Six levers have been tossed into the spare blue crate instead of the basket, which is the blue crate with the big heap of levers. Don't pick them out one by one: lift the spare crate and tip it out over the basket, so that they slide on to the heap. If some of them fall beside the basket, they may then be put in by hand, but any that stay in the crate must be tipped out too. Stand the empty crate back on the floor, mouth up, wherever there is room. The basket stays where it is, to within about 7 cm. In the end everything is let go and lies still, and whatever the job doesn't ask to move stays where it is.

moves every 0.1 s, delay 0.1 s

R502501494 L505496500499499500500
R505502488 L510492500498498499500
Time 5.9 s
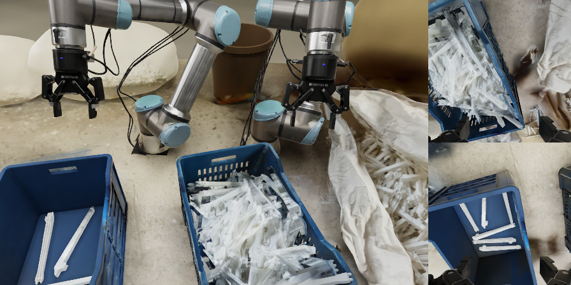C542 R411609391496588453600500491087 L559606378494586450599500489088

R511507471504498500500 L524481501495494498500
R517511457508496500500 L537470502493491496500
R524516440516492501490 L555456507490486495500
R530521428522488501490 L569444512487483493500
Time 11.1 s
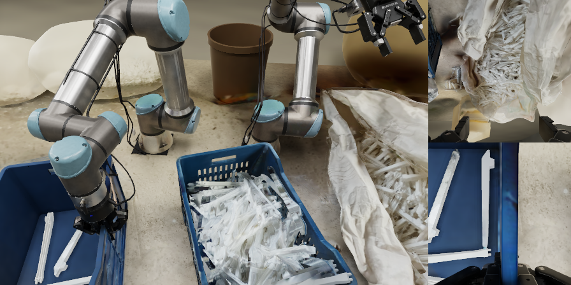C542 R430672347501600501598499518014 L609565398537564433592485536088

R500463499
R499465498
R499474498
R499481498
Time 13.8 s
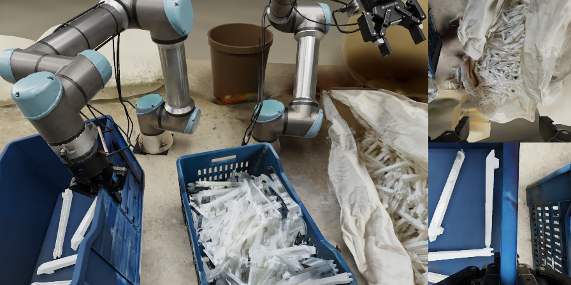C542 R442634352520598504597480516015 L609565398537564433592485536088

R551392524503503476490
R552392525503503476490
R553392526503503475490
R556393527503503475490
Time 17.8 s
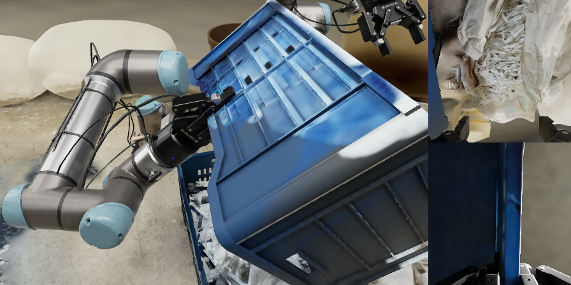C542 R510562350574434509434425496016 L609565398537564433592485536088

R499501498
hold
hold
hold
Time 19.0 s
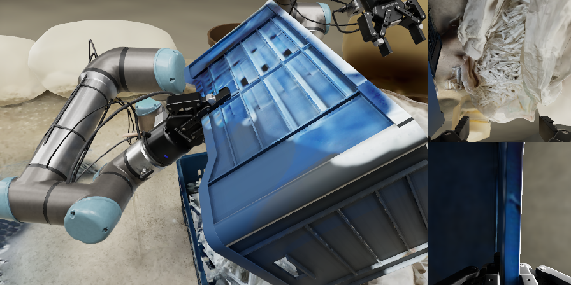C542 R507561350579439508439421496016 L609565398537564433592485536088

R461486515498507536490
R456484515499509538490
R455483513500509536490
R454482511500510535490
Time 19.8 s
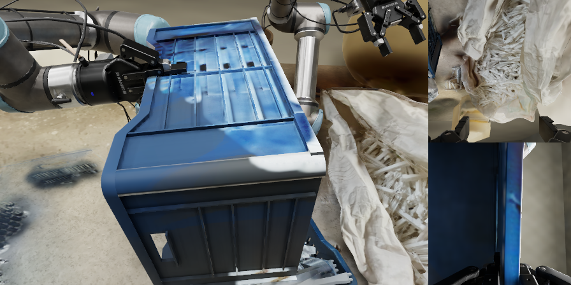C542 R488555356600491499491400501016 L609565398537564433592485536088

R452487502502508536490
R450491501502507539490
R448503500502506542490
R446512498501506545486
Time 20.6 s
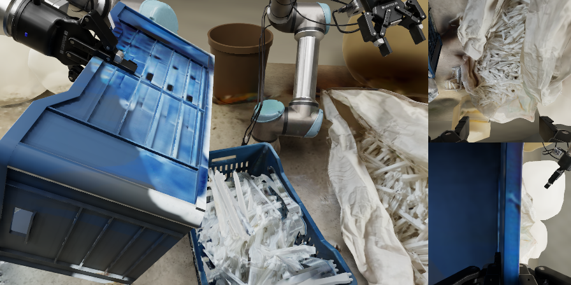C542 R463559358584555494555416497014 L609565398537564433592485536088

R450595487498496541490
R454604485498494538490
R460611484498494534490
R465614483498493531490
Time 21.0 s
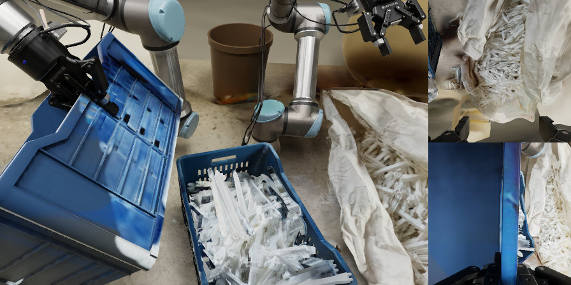C542 R451581355559580496580441500014 L609565398537564433592485536088

R469616484498493529490
R472617484497493528490
R473618485497493527490
R473618486496493526490
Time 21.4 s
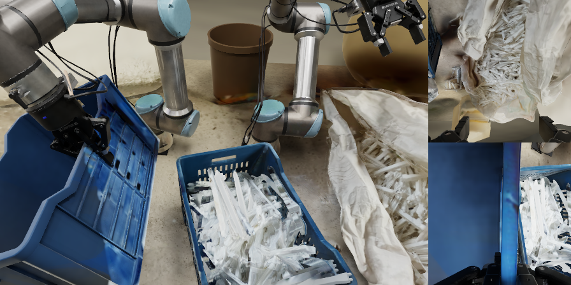C542 R443609351538593498593463506014 L609565398537564433592485536088

R473618488496493525490
R472617489496493524490
R474611491496494522490
R476605492496494519490
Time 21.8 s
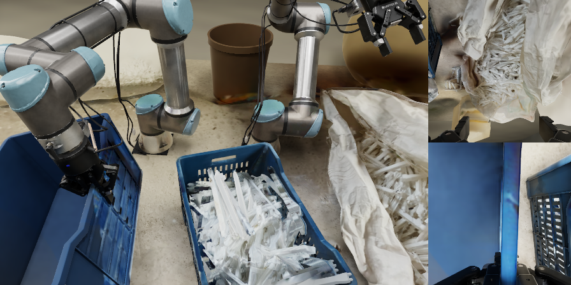C542 R436638349517598497598483513014 L609565398537564433592485536088

R481592493497496515490
R486579495497497511490
R491560496498498507490
R495545497498498504490
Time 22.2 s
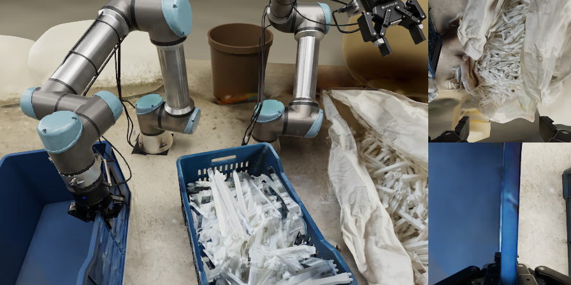C542 R431662347504600496599497517014 L609565398537564433592485536088

R497528497
R499516497
R500507497
R500503498
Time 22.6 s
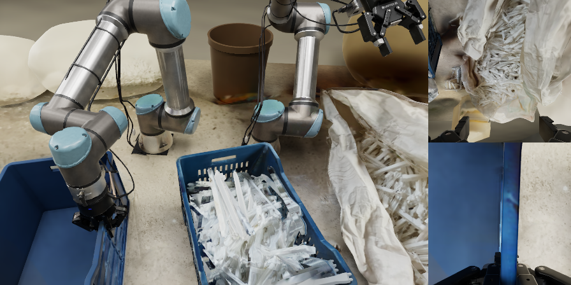C542 R430670347501600495598500518014 L609565398537564433592485536088

R501502498
hold
hold
R501500499500500500531
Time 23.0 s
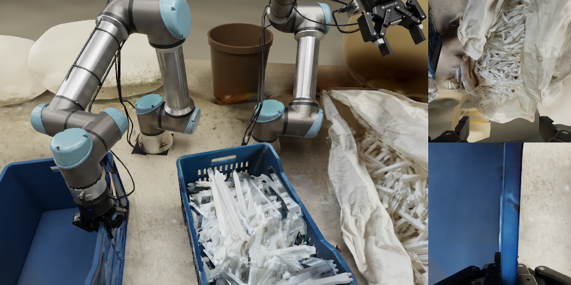C542 R430671347501600495598500518014 L609565398537564433592485536088

R501499499500500500531
R501499500500500500531
R501498500500500500531
R500492500500501500527
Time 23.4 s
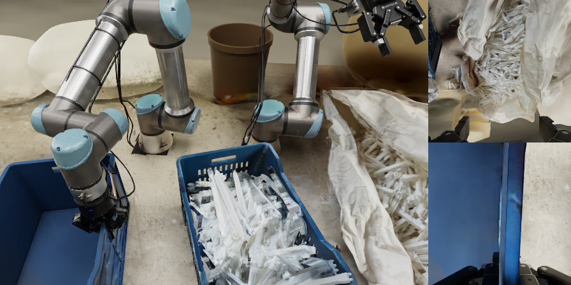C542 R430671346501600494598500518026 L609565398537564433592485536088

R500487500500501500512
R500471501500500500506
R500456502500500500506
R500436506500500500517
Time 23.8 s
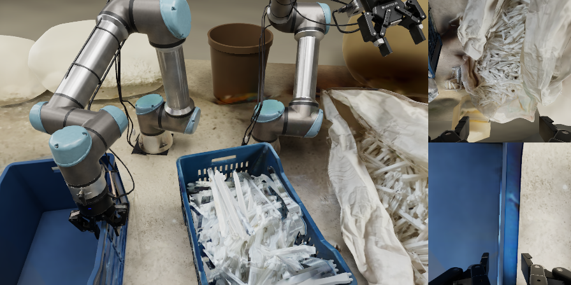C542 R430668346501600494598500518045 L609565398537564433592485536088

R500420509500500500517
R501417514500500500516
R501419518500500500514
R501435518500500500507
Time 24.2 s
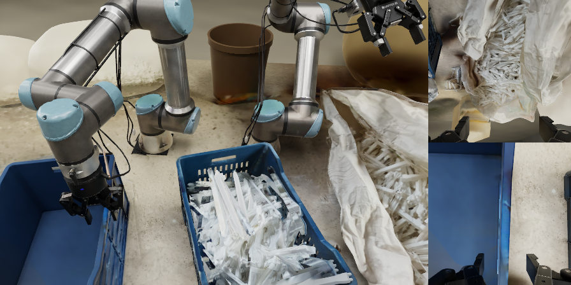C542 R430651348501600494598500518060 L609565398537564433592485536088

R501450518
R501468513
R500481509
R500490505
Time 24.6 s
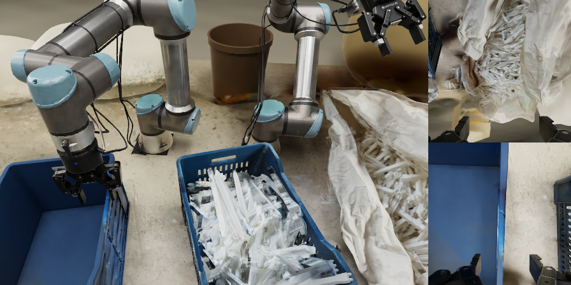C542 R430638352501600494598500518065 L609565398537564433592485536088

R499495503
R499497502
R499498501
hold
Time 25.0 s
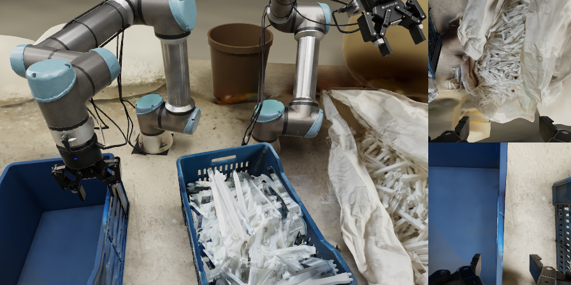C542 R430636352501600494598500518065 L609565398537564433592485536088

hold
hold
hold
hold
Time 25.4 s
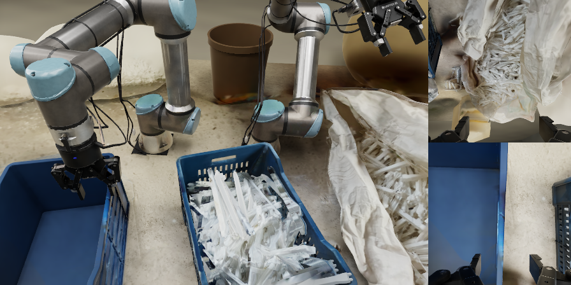C542 R430636353501600494598500518065 L609565398537564433592485536088

hold
hold
hold
hold
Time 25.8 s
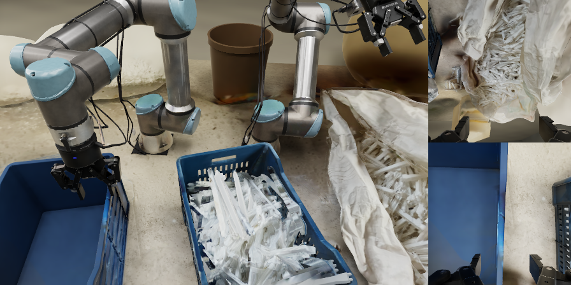C542 R430636353501600494598500518065 L609565398537564433592485536088

hold
hold
hold
hold
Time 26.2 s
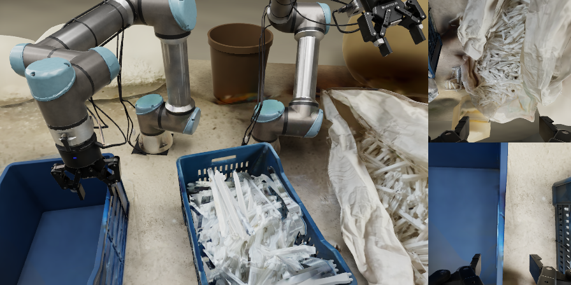C542 R430636353501600494598500518065 L609565398537564433592485536088

done
